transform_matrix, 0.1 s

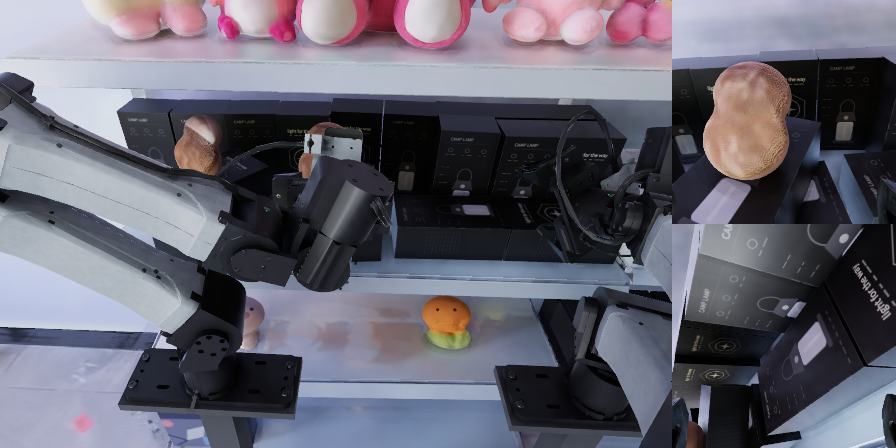R 230 -199 150, 85 37 -39, -19 -47 -86, 97. L 190 88 193, 100 -2 -8, -2 -100 -3, 98. Camera -315 60 499, 80 4 -59, 6 -100 0
right matrix: 0.495 -0.193 0.847 0.230 -0.806 -0.466 0.365 -0.199 0.324 -0.864 -0.387 0.150; gripper: 0.097
left matrix: 0.082 -0.025 0.996 0.190 -0.027 -0.999 -0.022 0.088 0.996 -0.025 -0.083 0.193; gripper: 0.098

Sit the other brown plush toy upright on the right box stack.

right matrix: 0.496 -0.193 0.846 0.230 -0.806 -0.466 0.366 -0.199 0.323 -0.864 -0.386 0.150; gripper: 0.098
left matrix: 0.070 -0.012 0.997 0.188 -0.021 -1.000 -0.011 0.091 0.997 -0.020 -0.071 0.194
